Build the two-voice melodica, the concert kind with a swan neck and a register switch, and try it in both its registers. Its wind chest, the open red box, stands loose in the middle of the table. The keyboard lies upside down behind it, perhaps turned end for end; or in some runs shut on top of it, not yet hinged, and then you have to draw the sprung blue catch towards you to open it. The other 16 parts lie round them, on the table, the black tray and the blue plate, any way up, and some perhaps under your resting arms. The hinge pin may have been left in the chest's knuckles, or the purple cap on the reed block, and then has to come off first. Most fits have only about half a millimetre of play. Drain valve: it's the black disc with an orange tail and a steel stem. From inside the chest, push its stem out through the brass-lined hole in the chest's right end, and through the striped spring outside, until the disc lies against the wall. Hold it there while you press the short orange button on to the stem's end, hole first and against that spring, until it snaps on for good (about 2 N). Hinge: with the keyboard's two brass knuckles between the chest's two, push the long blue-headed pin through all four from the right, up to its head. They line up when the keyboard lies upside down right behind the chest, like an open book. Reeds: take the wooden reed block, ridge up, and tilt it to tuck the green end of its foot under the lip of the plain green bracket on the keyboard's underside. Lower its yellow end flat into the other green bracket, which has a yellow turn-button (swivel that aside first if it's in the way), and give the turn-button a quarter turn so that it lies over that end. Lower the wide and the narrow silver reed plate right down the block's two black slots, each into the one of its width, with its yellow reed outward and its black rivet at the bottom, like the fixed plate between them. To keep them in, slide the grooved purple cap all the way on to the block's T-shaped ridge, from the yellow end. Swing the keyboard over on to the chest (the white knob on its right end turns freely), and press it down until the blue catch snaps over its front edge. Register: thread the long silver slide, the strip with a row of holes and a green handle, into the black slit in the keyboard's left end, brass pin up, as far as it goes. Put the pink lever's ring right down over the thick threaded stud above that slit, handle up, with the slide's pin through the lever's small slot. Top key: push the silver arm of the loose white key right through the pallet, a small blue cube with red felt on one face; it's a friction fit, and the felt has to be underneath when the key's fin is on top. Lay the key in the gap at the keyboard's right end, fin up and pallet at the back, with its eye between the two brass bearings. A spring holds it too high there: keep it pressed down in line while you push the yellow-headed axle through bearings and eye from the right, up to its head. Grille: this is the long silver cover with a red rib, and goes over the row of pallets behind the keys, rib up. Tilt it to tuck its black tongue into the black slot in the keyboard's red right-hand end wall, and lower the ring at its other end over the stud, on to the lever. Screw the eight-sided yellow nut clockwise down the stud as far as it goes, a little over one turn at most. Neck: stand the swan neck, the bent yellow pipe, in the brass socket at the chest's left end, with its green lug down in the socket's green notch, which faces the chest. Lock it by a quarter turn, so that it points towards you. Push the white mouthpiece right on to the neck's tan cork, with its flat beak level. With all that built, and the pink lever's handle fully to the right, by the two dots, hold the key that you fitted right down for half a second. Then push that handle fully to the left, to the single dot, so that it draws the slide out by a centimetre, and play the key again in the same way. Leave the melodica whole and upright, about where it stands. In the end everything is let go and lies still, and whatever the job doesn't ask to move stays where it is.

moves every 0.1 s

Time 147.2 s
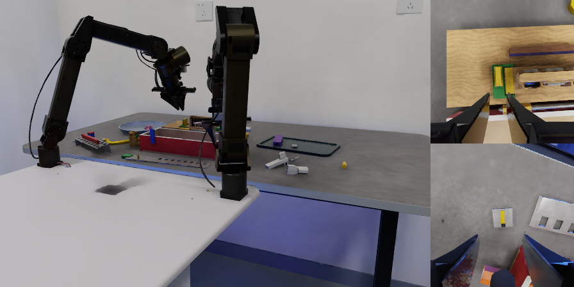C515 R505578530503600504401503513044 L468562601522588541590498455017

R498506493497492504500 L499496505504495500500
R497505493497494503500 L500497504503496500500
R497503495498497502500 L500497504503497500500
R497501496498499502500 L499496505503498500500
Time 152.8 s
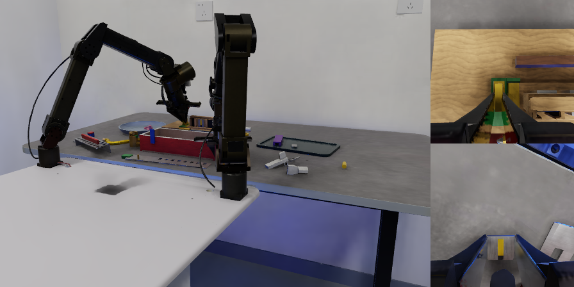C515 R505592529501600500400501506027 L471575606520587545592500460007

R498501500 L502500500
R499501500 L502500500
R499502499 L502500501
R499501500
R499501500 L502500501
R499502499 L502500500
R499502500 L502500501
R499501500
hold
R498502499
R498501500
L502500500
R499498499 L502500500500508499495
R499494500 L502500500500516499495
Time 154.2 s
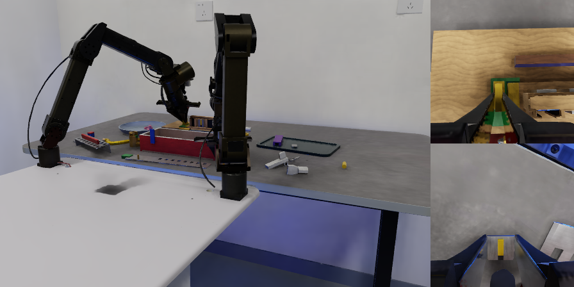C515 R505592529500600500400500506027 L471575606522587544589500455007

R499491499 L504500499500522499495
R499489499 L505500498500523499495
R500489498 L505500497500524500495
R500489498499502500490 L505500497500524500495
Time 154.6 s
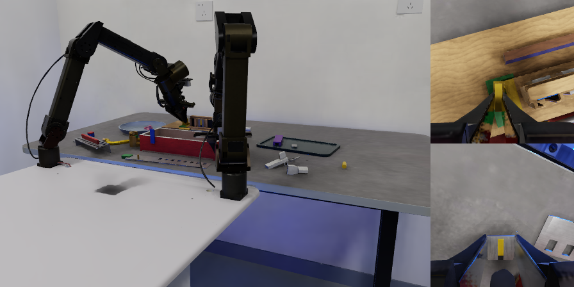C515 R505588530500600501400500506027 L471575606532587536575500433007

R501488498500505500490 L505500497500524499495
R501486498500509500490 L505500497500524499495
R502486498499512500490 L505500497500525499495
R503488498499514500490 L505500497500525499495
